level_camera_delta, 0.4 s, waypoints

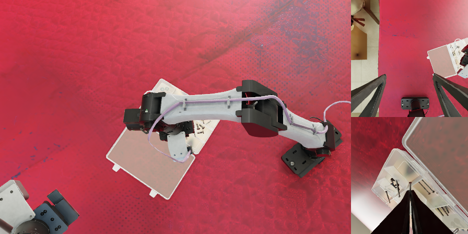R 28 884 219, 34 94 5, -93 34 -15, 2. L -273 625 -20, -26 90 35, 78 -2 63, 90. Camera 923, 0 96 29, 100 0 0

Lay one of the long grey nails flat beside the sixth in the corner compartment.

R495456497503518507498
